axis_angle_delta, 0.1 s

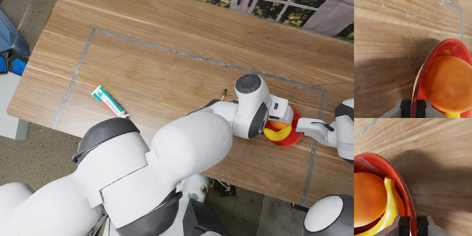R 534 -429 59, 0 53 -85, 0 -85 -53, 7. L 534 -278 68, -1 -53 -85, 0 -85 53, 5. Camera 291 -10 865, 16 5 -99, 34 -94 0

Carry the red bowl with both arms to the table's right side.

right position: 0.4 -0.5 -1.0; rotation: 0.93 0.36 0.10 0.5; gripper: 0.2
left position: 0.9 -0.4 -2.1; rotation: -0.24 -0.53 0.82 0.7; gripper: 0.2
